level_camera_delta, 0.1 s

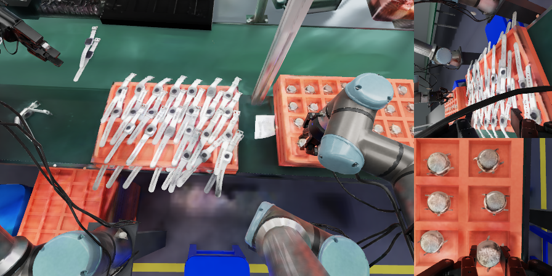R 316 649 255, 1 100 4, -4 4 -100, 34. L -455 497 470, 78 50 -38, -45 87 22, 53. Camera 755, 0 92 39, 100 0 0

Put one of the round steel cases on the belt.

R500486498500500500466 L500500500500500500499
